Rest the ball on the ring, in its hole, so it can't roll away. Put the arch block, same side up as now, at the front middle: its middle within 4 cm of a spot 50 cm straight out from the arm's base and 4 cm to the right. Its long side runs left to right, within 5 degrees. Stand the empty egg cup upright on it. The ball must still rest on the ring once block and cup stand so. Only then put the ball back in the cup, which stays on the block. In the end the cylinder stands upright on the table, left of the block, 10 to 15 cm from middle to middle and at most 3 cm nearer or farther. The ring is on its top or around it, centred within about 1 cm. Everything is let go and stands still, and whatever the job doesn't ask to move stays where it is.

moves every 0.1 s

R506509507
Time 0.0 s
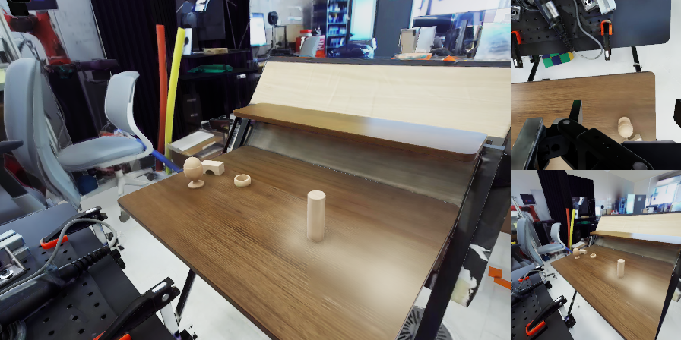C526 R418488363503600491437509577088e365398262

R513518514501499500500
R519529521
R524536525501499500500
R527538526
R527539526501498500500
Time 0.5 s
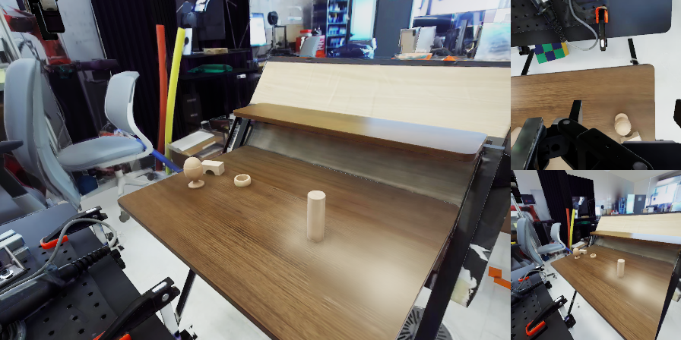C526 R423499369502600493436507577088e372397270

R527538527
R527536529
R521524523
R521525524501498500500
R522527526
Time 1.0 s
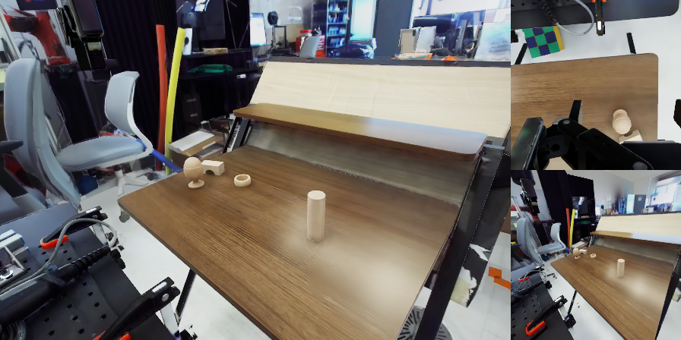C526 R430512376501600494435505576088e382396281

R524532527
R519525522
R520527523501500500500
R522529526
R525533528502500499500
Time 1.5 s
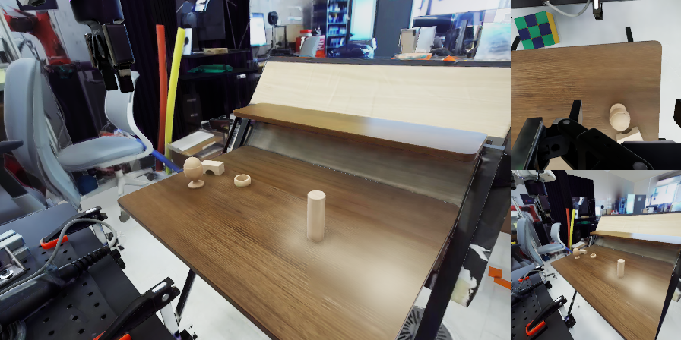C526 R436522383501600495434504575088e391399291

R520526523
R521528524
R523529525501500500500
R526533528
R522526522
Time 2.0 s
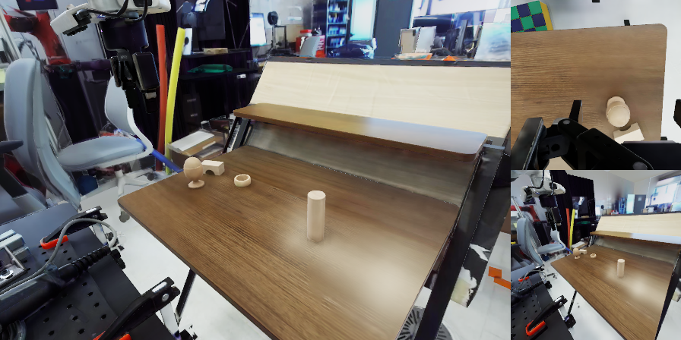C526 R441533390500600496433503574088e401404300

R523529524501501499500
R524530526502501499500
R526534528
R521526523
R521526523501500499500
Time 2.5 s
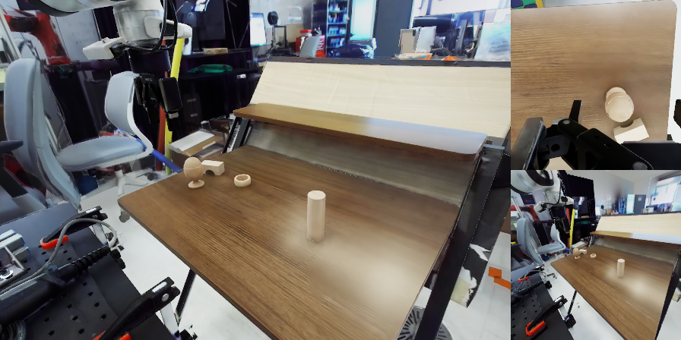C526 R448544396499600497432502574088e410410308

R520523522
R519521522
R518519520502500498500
R516517518
R514514516
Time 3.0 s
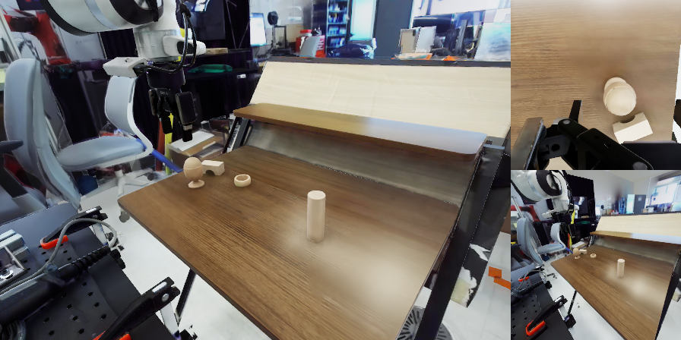C526 R452552401499600498432500574088e415416314

R512511514
R511508513
R510507512501500498500
R510507511
R511507511
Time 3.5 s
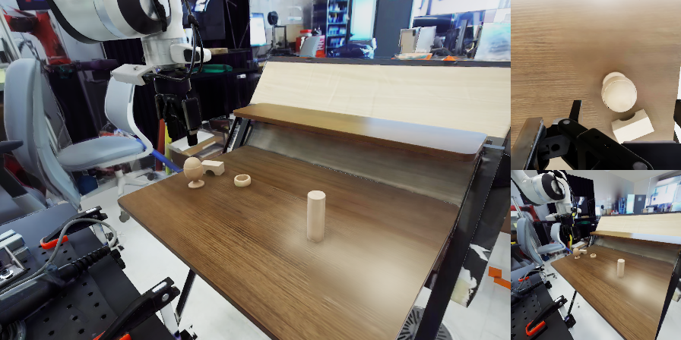C526 R454555404498600499432500574088e418419316

R510506509
R509504508
R507502506
R507500506
R506499505
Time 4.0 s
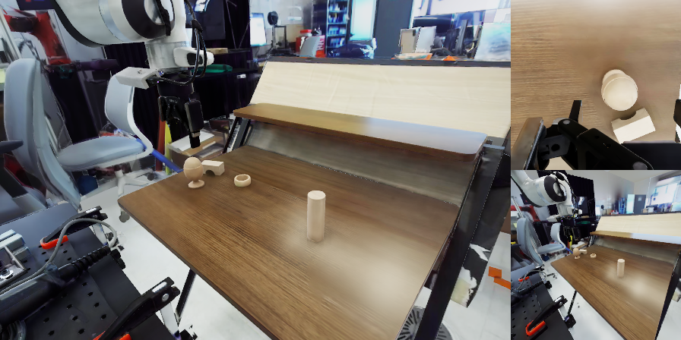C526 R455557405498600499432500574088e419421317

R506499505
R505500504
R503501503
R502501501
hold
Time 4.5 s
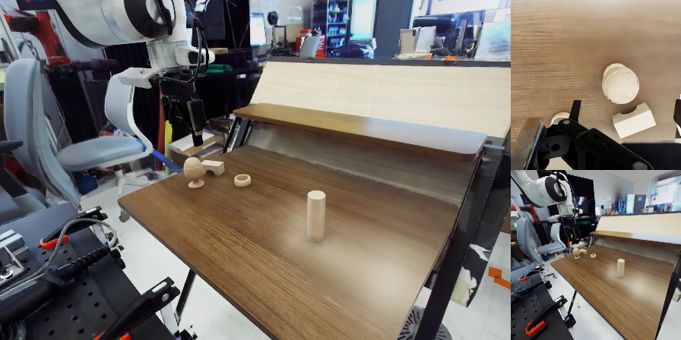C526 R456556406500600499432501573088e418421318

hold
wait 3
R499509502
R499517503
R499519503501499501500
R500521503
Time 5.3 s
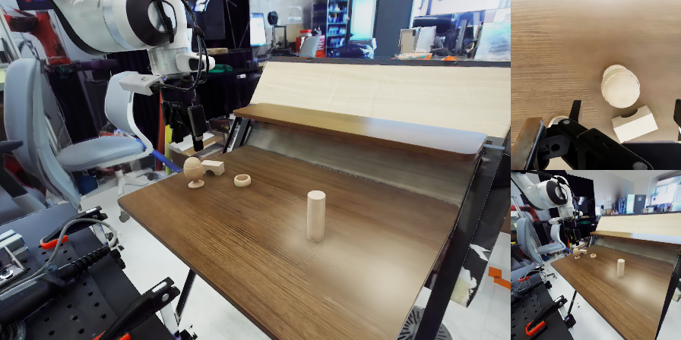C526 R456560406500600500432500573088e419423319

R501519502
R502516502
R501512502
R501510502
R501509502
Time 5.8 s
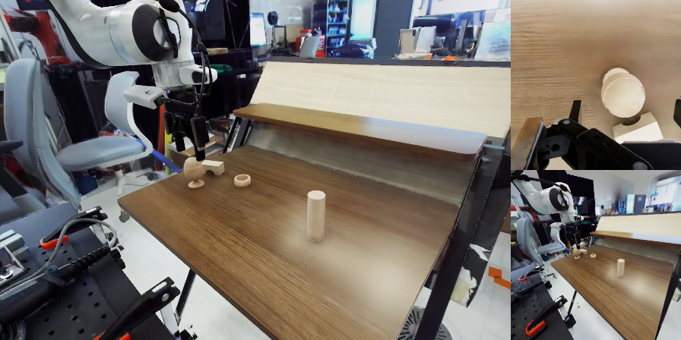C526 R456566407500600500432500573088e421426321

R501508501
R501508501
R500507501
R500505501
R500503501
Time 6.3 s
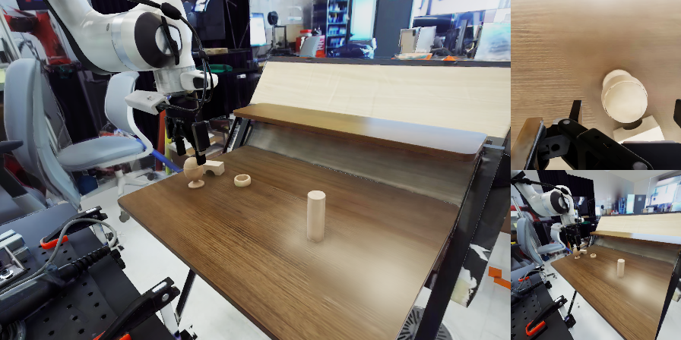C526 R456568407500600500432499573088e422428322

hold
hold
hold
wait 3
R500500500500500500460
R500500500500500500460
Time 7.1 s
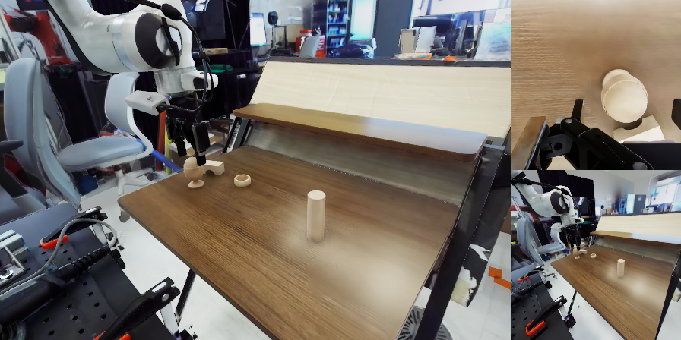C526 R456569407500600500432500573080e422428323

R500500500500500500460
R500500500500500500460
R500500500500500500460
R500500500500500500460
R500500500500500500460
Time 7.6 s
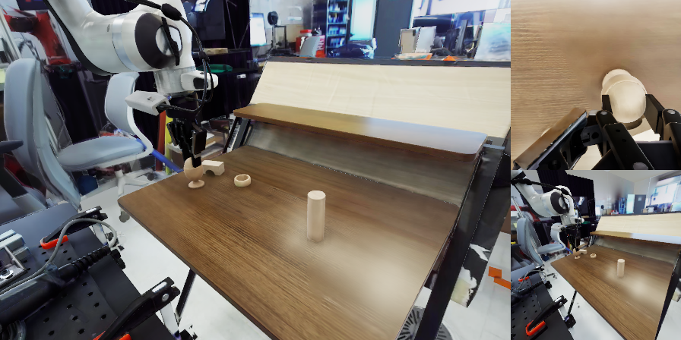C526 R456569407500600500432500573037e422428323

R500500500500500500463
R500500500500500500464
R500500500500500500464
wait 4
R500497499
R500494499
R499487498
R499481497
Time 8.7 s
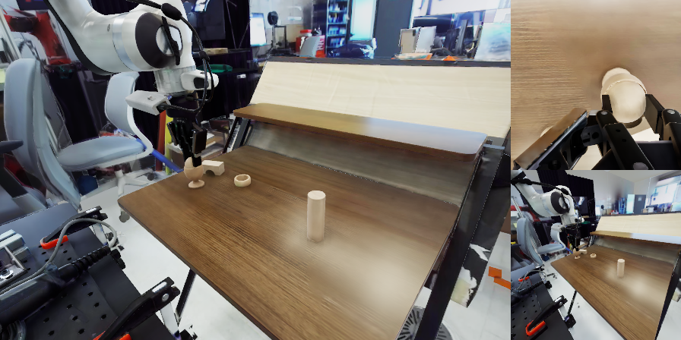C526 R456568407500600501432499573037e422428322

R500470496
R501460495
R514465491
R526474489
R524485488498500503490
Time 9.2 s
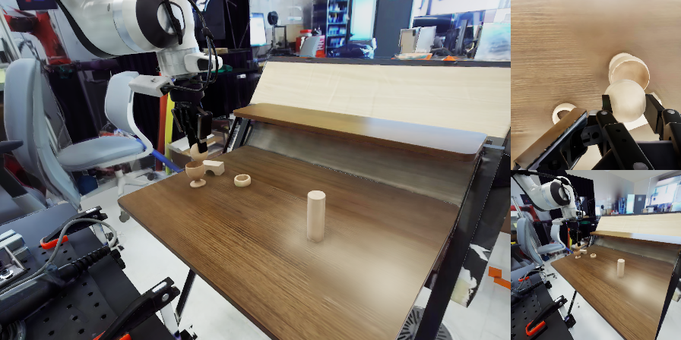C526 R462560408503600501433501574037e421425320

R530496488498499503490
R533502490499499504490
R535507493499498504490
R534509495499498504490
R529509497499498504490
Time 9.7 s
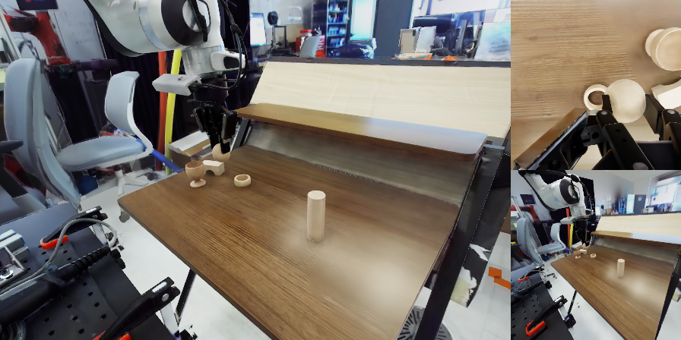C526 R476560404503600500433502574037e426428319

R523508499499498504490
R518506500500498504490
R514504500500498504490
R510503499500498504490
R508502498499499504490
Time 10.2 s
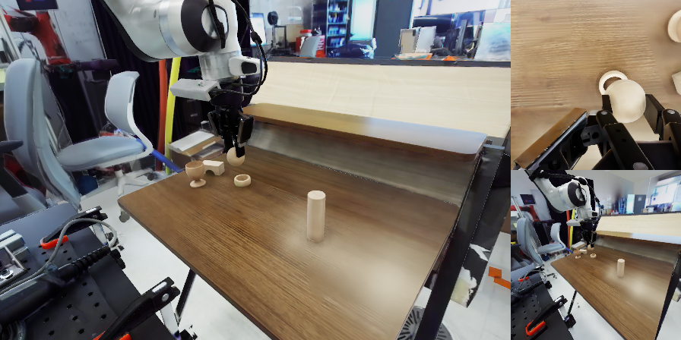C526 R484563404504600500433502574037e429432320

R507502498499499504490
R506502498500498504490
R506503498500498504490
R504502497500498504490
R502501498500499504490
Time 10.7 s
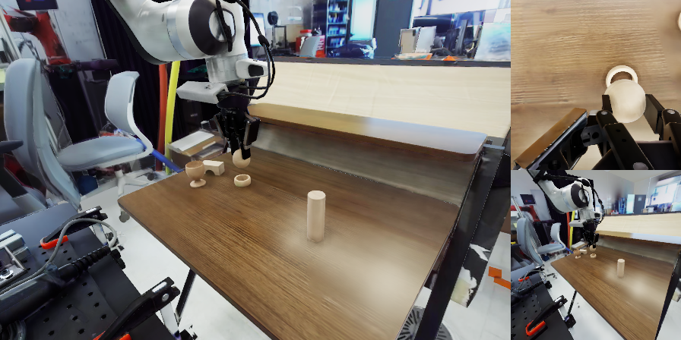C526 R487565404504600500433502574037e431434320

R500500498500499504490
R498498498500499504490
R497498498500498504490
R497498498500498504490
R497498498500498504490
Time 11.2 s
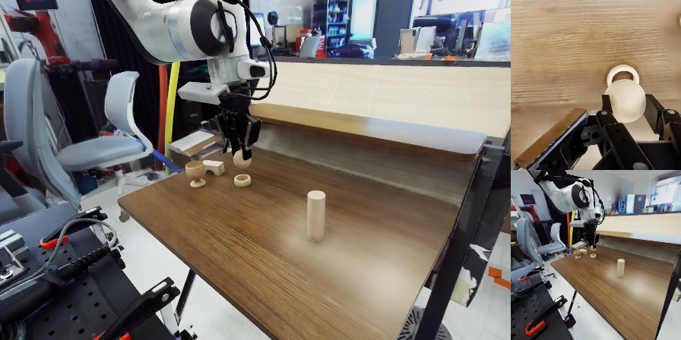C526 R487565404503600500432502574037e431435320

R498498498500499504490
R498498499
R498499500
R498499501
R498500501
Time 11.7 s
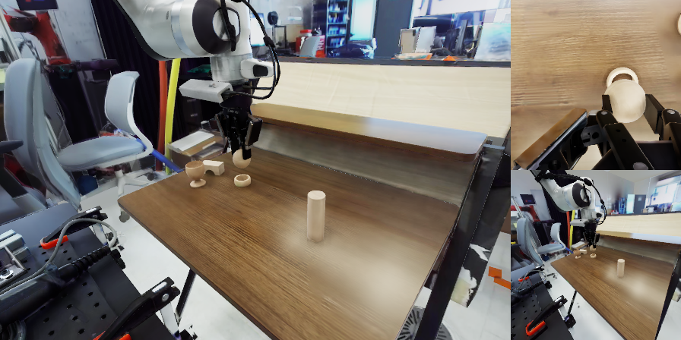C526 R487564404500600500432500573037e432435320

hold
hold
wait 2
R500508502
R499514505
R499515506
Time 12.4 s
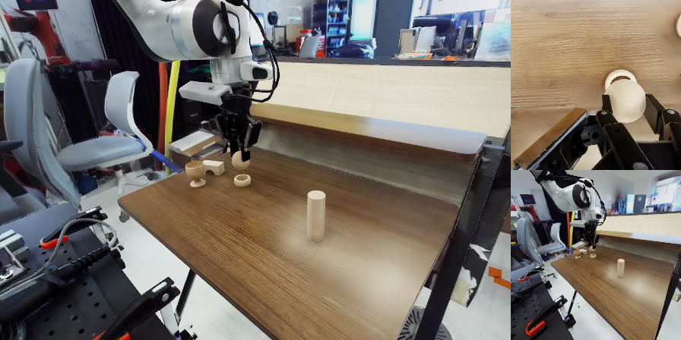C526 R486566404499600500432499573037e432436320

R499516506
R500515506
R501513505
R502510505
R503509505501500497490
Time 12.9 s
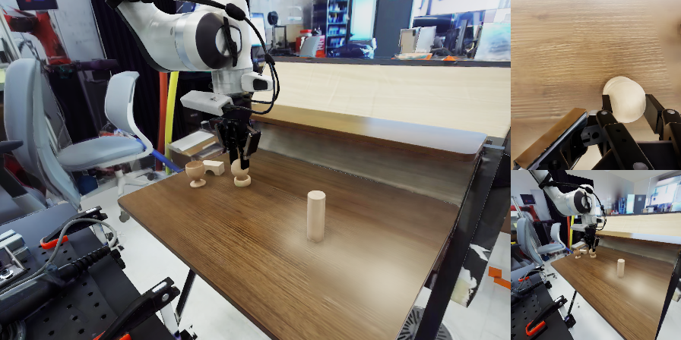C526 R485571404497600499432499573037e433439321

R503509505501500497490
R504508505501500497490
R504508505501500497490
R504507504501500496490
R504505504501500496490
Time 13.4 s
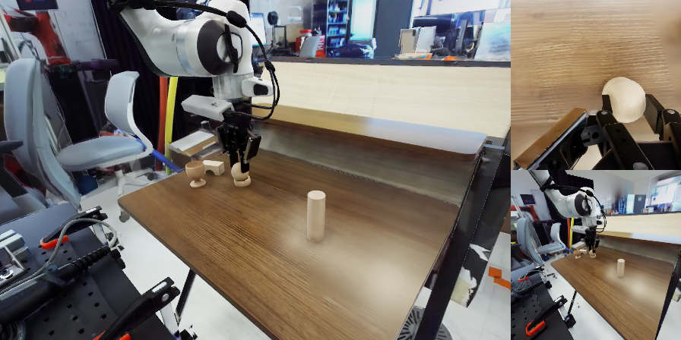C526 R485573404497600500432498573037e434441322

R504504503500500496490
R504502503500500496490
R505501503500500496490
R505501502500500496490
R505501502500500496490
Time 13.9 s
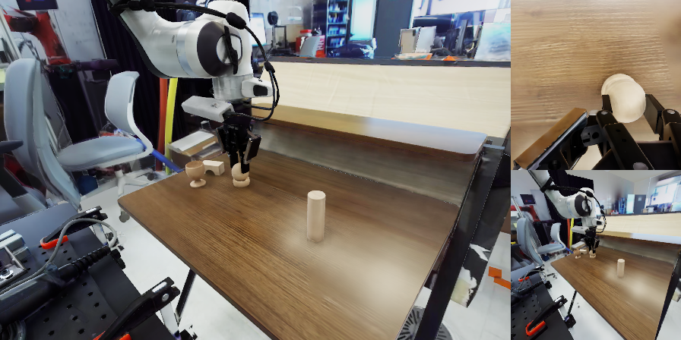C526 R486574405498600500432498573037e434441322

R504502502500500497490
R502501501
hold
hold
hold
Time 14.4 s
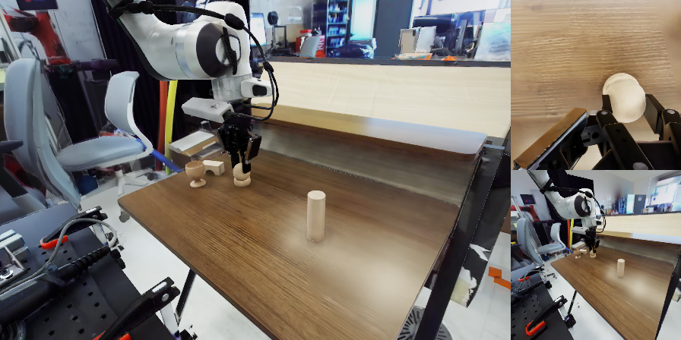C526 R486574405500600500431500573037e433441323

hold
hold
hold
R500500499500500500540
R500500499500500500540
